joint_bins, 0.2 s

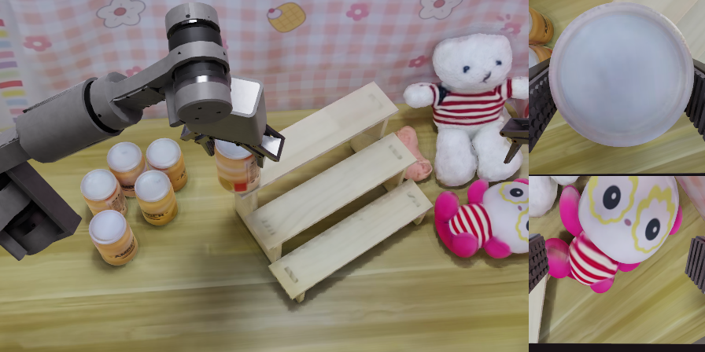R joints -57 93 132 -109 -10 141 16, 446 -410 173, -2 0 -100, -69 -72 2, 81. L joints 8 100 -51 -81 -54 115 -66, 454 44 267, 21 -9 -97, -32 -95 2, 63. Camera 21 30 957, 49 -3 -87, -5 -100 0

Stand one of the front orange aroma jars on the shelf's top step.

128 128 128 128 128 128 128 255 115 138 135 167 128 105 149 166
